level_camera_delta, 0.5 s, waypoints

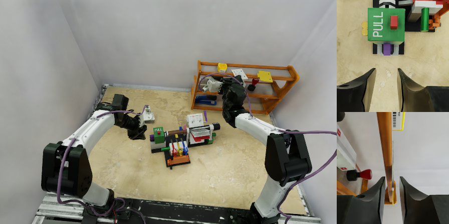R 346 526 623, 22 -3 98, 0 -100 -3, 22. L -106 683 400, 70 71 11, 17 -1 -99, 34. Camera 819, 1 79 62, 100 -2 0

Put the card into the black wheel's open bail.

R500493498500501500478 L500500500
